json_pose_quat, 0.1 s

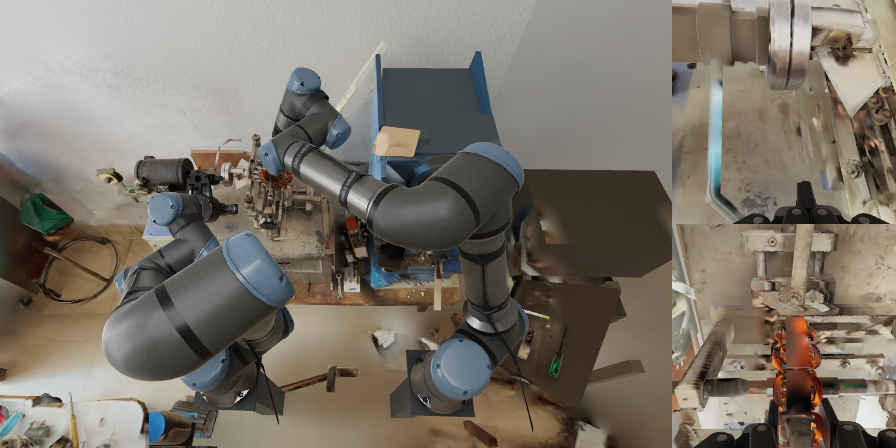R 570 187 412, -1 37 -93, -100 -5 -1, 31. L 455 330 330, 55 -15 -82, -5 -99 14, 0. Camera -149 -29 1244, 52 3 -85, 3 -100 -2
{"right": {"position": [0.570, 0.187, 0.412], "rotation": [0.133, -0.711, 0.677, 0.135], "gripper": 0.031}, "left": {"position": [0.455, 0.330, 0.330], "rotation": [0.075, 0.955, -0.006, 0.286], "gripper": 0.000}}

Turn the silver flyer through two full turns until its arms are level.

{"right": {"gripper": 0.000}, "left": {"position": [0.480, 0.333, 0.280], "rotation": [0.073, 0.937, -0.010, 0.342]}}
